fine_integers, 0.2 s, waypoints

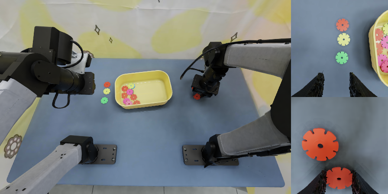R 256 -227 13, -2 1 -100, -40 -91 0, 31. L 220 221 146, 41 1 -91, 0 -100 -1, 32. Camera -13 7 538, 44 2 -90, 1 -100 -2
25590,-22700,1331,-30642,6462,413,3122,22048,22076,14575,-30640,38,-6547,3191

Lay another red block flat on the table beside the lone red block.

25935,-22786,1430,-30714,6337,87,2808,22046,22077,14573,-30636,18,-6550,3242
